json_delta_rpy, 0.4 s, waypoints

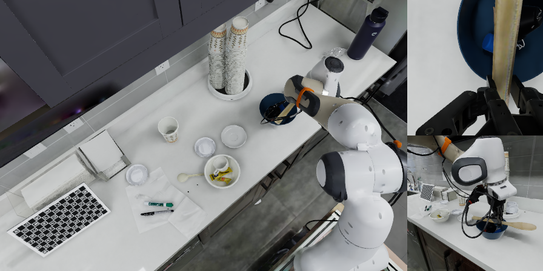R 527 -411 113, 24 -3 -97, 96 18 23, 23. Camera 202 323 1241, 36 -25 -90, -63 -77 -5

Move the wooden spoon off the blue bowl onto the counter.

{"arm": {"position": {"x": -56.4, "y": -55.0, "z": -19.0}, "rotation": {"roll": 0.9, "pitch": 0.1, "yaw": 8.2}, "grip": 0.00}}
